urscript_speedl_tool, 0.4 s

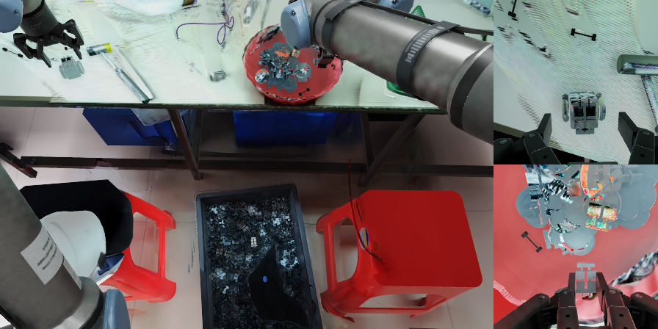R 184 695 615, 1 100 0, 10 0 100, 24. L -478 692 621, 0 100 0, 94 0 33, 72. Camera 1463, -1 91 42, 100 1 0

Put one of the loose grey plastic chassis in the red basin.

speedl(in_tool([0.001, -0.001, 0.039, 0.00, 0.00, 0.00]), a=5) # right
rq_move(255) # right
speedl(in_tool([0.000, -0.001, 0.039, 0.00, 0.00, 0.01]), a=5) # left
rq_move(43) # left
